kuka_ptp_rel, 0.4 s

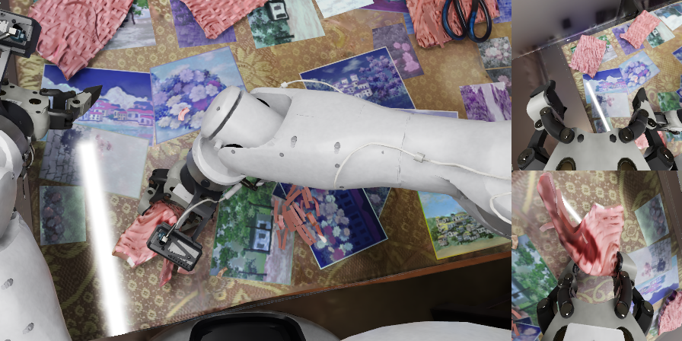R joints -7 -106 -34 -51 -68 -45 -12, 296 205 24, -29 41 -86, 49 84 24, 63. L joints 84 -84 -117 -117 62 -33 -70, 450 351 188, 76 -20 -61, -25 -97 1, 121. Camera 160 210 864, 23 -17 -96, -5 -98 17

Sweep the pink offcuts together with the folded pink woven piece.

R: PTP_REL {A1 3.91, A2 3.07, A3 -4.12, A4 -5.58, A5 -9.51, A6 1.29, A7 -11.49}
R: GRIP(57.4)
